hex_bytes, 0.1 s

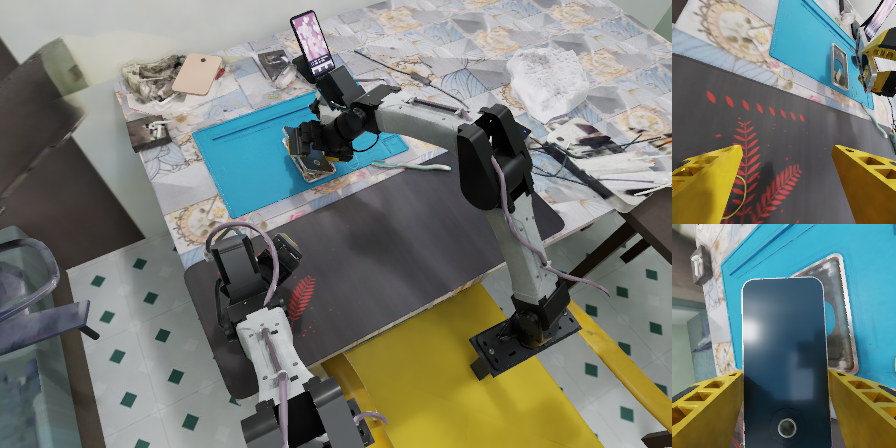R -47 744 644, -56 80 19, 82 51 27, 76. L -127 742 369, -3 69 72, 71 -49 50, 89. Camera 826, 1 85 52, 100 -1 0

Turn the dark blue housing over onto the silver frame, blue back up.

82983084675781477A56D7917B37D288C84887D0F8
